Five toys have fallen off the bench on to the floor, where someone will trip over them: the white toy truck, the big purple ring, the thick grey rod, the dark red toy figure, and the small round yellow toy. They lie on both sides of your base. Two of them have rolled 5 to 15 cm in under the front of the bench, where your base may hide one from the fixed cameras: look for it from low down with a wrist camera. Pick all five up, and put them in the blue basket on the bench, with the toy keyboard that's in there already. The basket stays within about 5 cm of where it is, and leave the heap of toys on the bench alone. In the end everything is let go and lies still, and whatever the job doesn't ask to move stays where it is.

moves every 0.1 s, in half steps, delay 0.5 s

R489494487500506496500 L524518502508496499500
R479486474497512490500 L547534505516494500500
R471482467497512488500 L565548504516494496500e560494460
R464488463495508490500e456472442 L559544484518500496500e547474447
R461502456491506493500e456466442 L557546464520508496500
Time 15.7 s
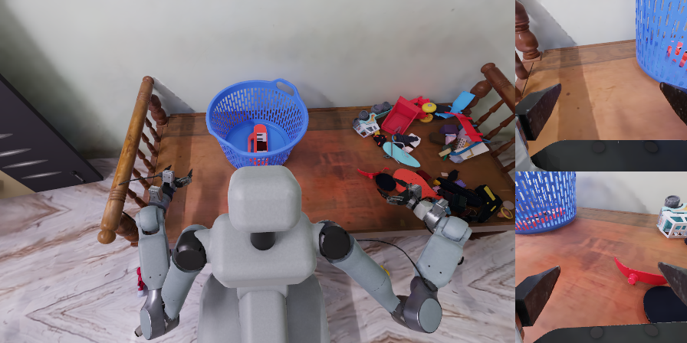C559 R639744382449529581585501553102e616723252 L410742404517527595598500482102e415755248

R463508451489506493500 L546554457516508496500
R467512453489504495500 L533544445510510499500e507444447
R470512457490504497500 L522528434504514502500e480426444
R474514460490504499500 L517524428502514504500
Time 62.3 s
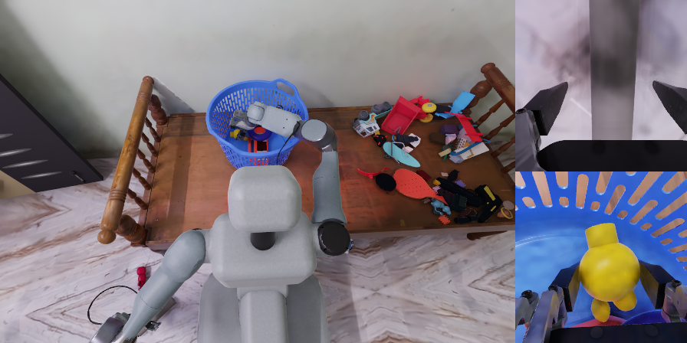C559 R468772472462588530516474595059e556673389 L366873253514598513571500429086e393717235

L500500502500500500460
L500500500500500500460
L500500500500500500460
hold
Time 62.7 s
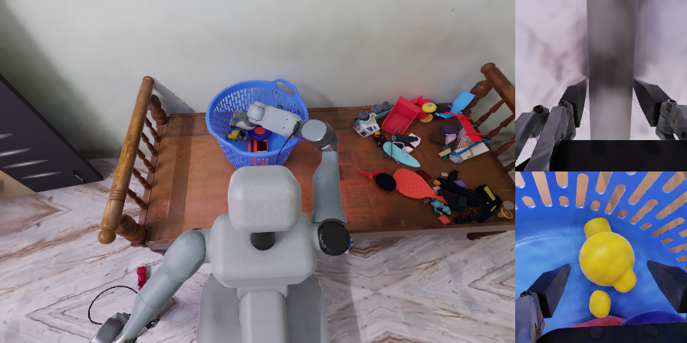C559 R468772472462588530516474595084e556673389 L366873253513598513571500429042e393717235

hold
hold
hold
R511458493500498500518 L505452506500498498490
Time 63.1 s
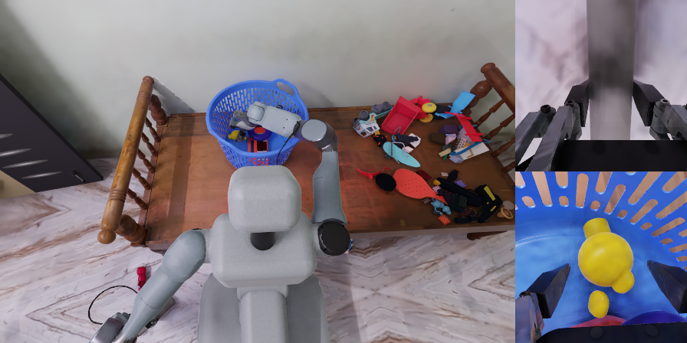C559 R468772472462588530516474595084e557672389 L366873253513598513571500429042e393715234

R521414486500498502518 L511404511497496494490
R529386485501500508513 L532386523497494486490
R526390475497498512500 L552392539500492482490
R531400469496496517500 L559400546502492480490
R533400469496496520500 L561402546504492480490
R539402466496498522500 L561404546506494479490
R538404462496496524500e576460456 L563404544506496479490e499424506
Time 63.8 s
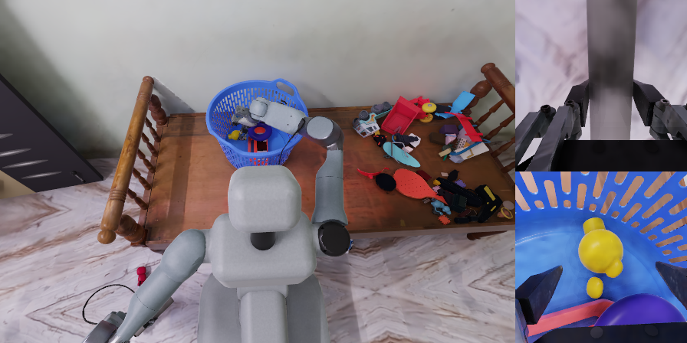C559 R472758470460587530516475595101e563666386 L368859255517598512574496433042e392704232

R540406460495496527500e578468452 L561404546506498481490e501424508
R548412461496496524500 L561404546506500481490
R550414459499496528500 L561404548510500483490
R548412453499496530500 L559404548513500485490
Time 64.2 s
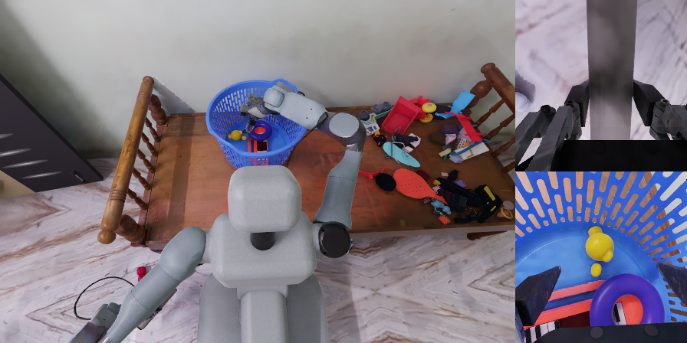C559 R481739465449582526518480596101e578657379 L380839265530594517577487438042e392687230

R553418451499496530500 L559402548513502485490
R553420451499496530500 L555402551515504486490e519434508
R557426448501496532500 L553402551515506488490e521436510
R559428446503496532500 L555404547515508488490
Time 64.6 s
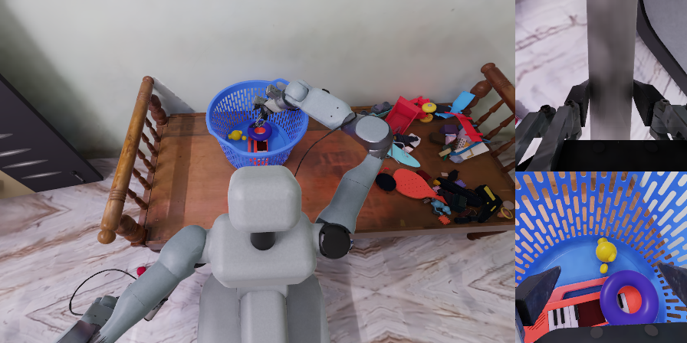C559 R492719456431569522518487597101e598655368 L393817276542587524576480438042e395672231

R553446451503498526500 L546420544515506492490
R542458458502498522500 L538436536512506495490
R538464458502496520500 L534440535512506495490
R542468460504498520500 L532442537512506495490
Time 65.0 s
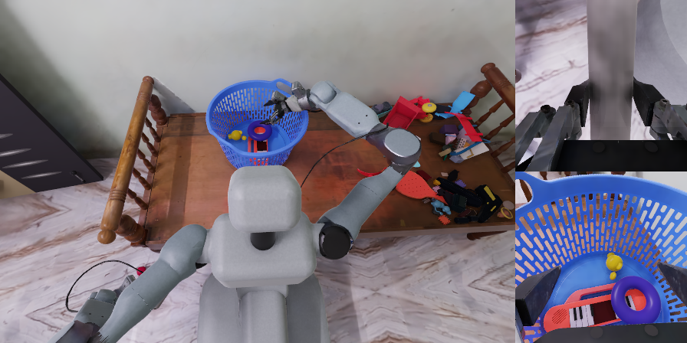C559 R503705448419554521518491598101e613658357 L402799285550581531573480435042e400662230

R544472459504500522500 L532442535512504497490
R542476460504498522500 L532442535514504497490e539488486
R544484457504500520500 L530442535514506497490e540494482
R546488457504500518500 L528442541516506498490
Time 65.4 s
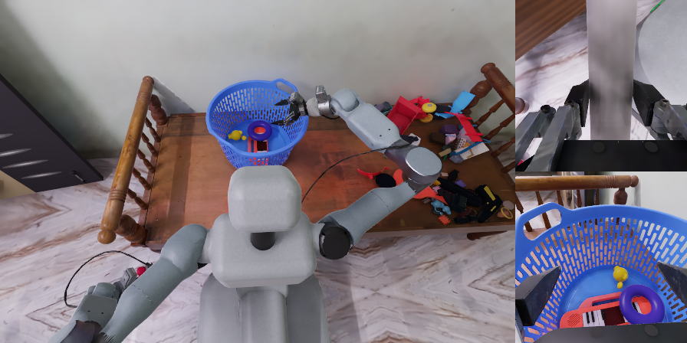C559 R515696438410538520519492598101e626666343 L410783295555575538570484430042e407653230

R546490455504500518500 L528442541516506498490
R544498457504502518500 L528444539514506499490
R544504455504502518500 L526444540514506501490e538510478
R544506454504502518500 L526444540516508500490e541520472
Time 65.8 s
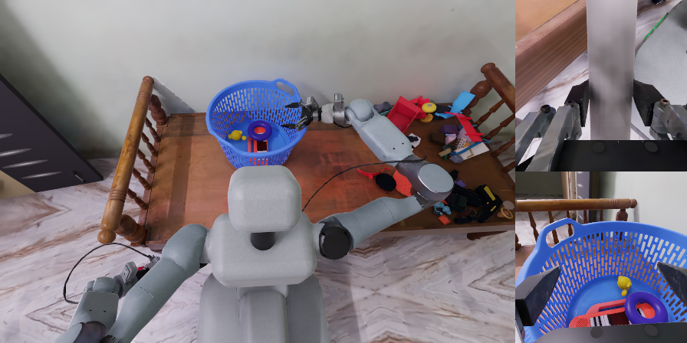C559 R524692432406525521520492598101e632673334 L415773301557570542568489427042e412650228

R544510455504504516500 L522442544518506502490
R544514455504506516500 L520442544518506502490
R542516456503504514500 L522444540518508502490
R540520456503506512500 L522444540518508502490e524524480
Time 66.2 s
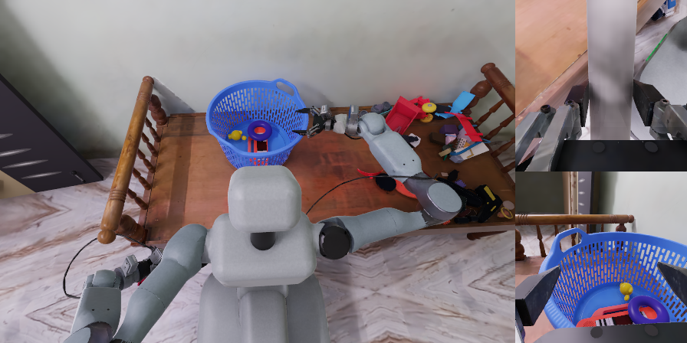C559 R534691423404513523522491597101e637681321 L420761309559566547565496424042e419649226

R540522458503508512500 L520442540518508502490e524534478
R540524456501506512500 L518440542520506502490
R538526456501506512500 L516442541520508502490
R538526458501508510500 L518442540520508504490
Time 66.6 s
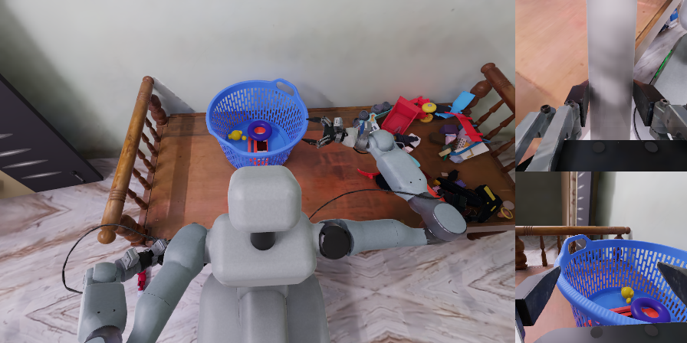C559 R545694413404500527527491596101e640691305 L424748320560559554562509422042e426652222

R536528456499510510500 L516444541520508504490e502540484
R534528456501510508500 L516442541520510504490e496552480
R534532456501510508500 L516440543522510504490
R534528458499510508500 L516442543522510504490
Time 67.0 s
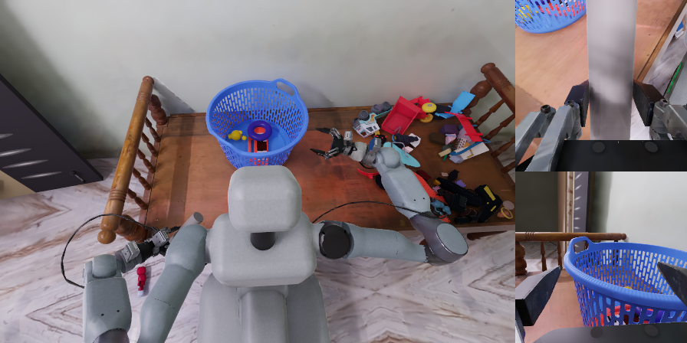C559 R553699405406492533533491594101e639698291 L427736328562552559558521421042e428657219

R534532456497512506500 L514444545524510502490
R532532457499512506500 L513444547524512502490e455562496
R532530457499512506500 L512444545524512502490e450572499
R532532459498512504500 L511442547526512501490
